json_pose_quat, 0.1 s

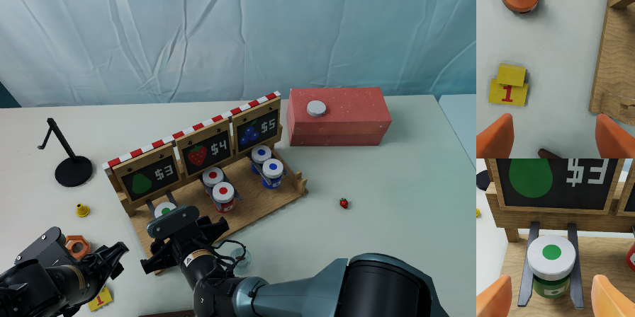R 299 63 112, 77 40 -50, 47 -89 1, 63. L 205 190 111, 39 -3 -92, 58 -77 27, 63. Camera -13 -46 746, 59 -3 -80, -5 -100 0
{"right": {"position": [0.299, 0.063, 0.112], "rotation": [0.116, -0.839, -0.210, -0.488], "gripper": 0.063}, "left": {"position": [0.205, 0.190, 0.111], "rotation": [0.081, 0.923, 0.328, 0.182], "gripper": 0.063}}

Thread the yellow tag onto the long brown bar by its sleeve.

{"right": {"gripper": 0.064}, "left": {"position": [0.194, 0.202, 0.086], "rotation": [0.021, 0.940, 0.295, 0.171]}}
